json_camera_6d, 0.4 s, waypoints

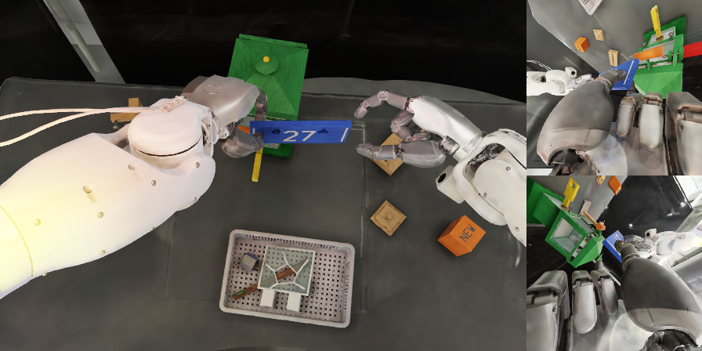R 156 -67 743, -87 14 46, -1 95 -30, 44, tips -52 -67 200, -49 -122 200, -25 -77 96, -5 -80 91, 13 -87 82. L -5 -69 724, 34 26 90, -4 -96 29, 8, tips -40 86 191, -40 102 191, -25 77 98, -4 79 93, 14 85 83. Camera 950, 0 -30 -95
{"right": {"position": [0.156, -0.067, 0.743], "rotation": [0.484, 0.263, 0.834, -0.007, 0.955, -0.297], "gripper": 0.044, "thumb": [-0.052, -0.067, 0.200], "index": [-0.049, -0.122, 0.200], "middle": [-0.025, -0.077, 0.096], "ring": [-0.005, -0.080, 0.091], "little": [0.013, -0.087, 0.082]}, "left": {"position": [-0.005, -0.069, 0.724], "rotation": [-0.938, 0.138, 0.317, -0.043, -0.956, 0.290], "gripper": 0.008, "thumb": [-0.040, 0.086, 0.191], "index": [-0.040, 0.102, 0.191], "middle": [-0.025, 0.077, 0.098], "ring": [-0.004, 0.079, 0.093], "little": [0.014, 0.085, 0.083]}}

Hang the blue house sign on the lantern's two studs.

{"right": {"position": [0.149, -0.064, 0.745], "rotation": [0.485, 0.275, 0.830, -0.017, 0.952, -0.305], "gripper": 0.031, "thumb": [-0.049, -0.073, 0.199], "index": [-0.047, -0.115, 0.199], "middle": [-0.025, -0.077, 0.096], "ring": [-0.005, -0.080, 0.091], "little": [0.013, -0.087, 0.082]}, "left": {"position": [-0.005, -0.069, 0.724], "rotation": [-0.938, 0.137, 0.317, -0.042, -0.956, 0.290], "gripper": 0.000, "thumb": [-0.040, 0.085, 0.191], "index": [-0.040, 0.102, 0.191], "middle": [-0.025, 0.077, 0.098], "ring": [-0.004, 0.079, 0.093], "little": [0.014, 0.085, 0.083]}}
